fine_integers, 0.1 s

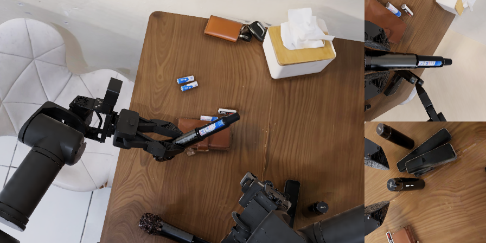R 326 -215 132, 36 -23 -91, 54 84 0, 57. L 423 -7 109, -11 -97 -23, -88 -1 47, 38. Camera 177 -31 1041, 31 3 -95, 8 -100 0
32563,-21506,13237,7712,26058,-1679,5706,42325,-703,10918,15407,-10246,6727,3766

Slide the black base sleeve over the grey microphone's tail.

32587,-21537,13286,7729,26034,-1652,5842,42444,-509,10874,15452,-10209,6741,0
